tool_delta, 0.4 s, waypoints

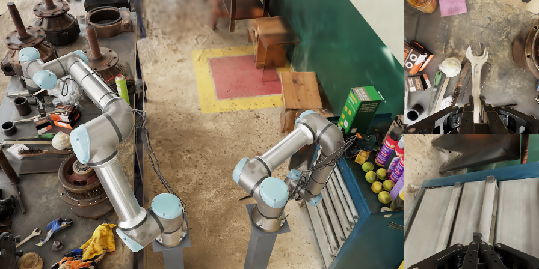R 664 1860 1254, 78 48 39, 43 -88 22, 0. L -717 1147 1191, -12 99 -6, 38 -1 -92, 13. Camera 2138, 0 73 68, 100 0 0

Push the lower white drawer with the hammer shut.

R499505504499500500500 L500500500500500500487
